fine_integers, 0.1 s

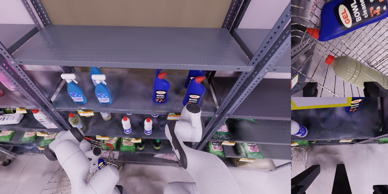R 334 -227 317, 4 0 -100, -2 -100 0, 78. L 269 530 -271, -10 45 -89, -92 -38 -9, 56. Camera -82 -20 1149, 64 4 -76, 5 -100 0
33419,-22702,31748,-31381,380,-569,7783,26943,53005,-27143,-23179,15082,4825,5572

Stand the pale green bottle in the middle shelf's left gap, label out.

33418,-22702,31746,-31381,380,-569,7800,26732,53434,-29381,-23051,15260,4858,5577
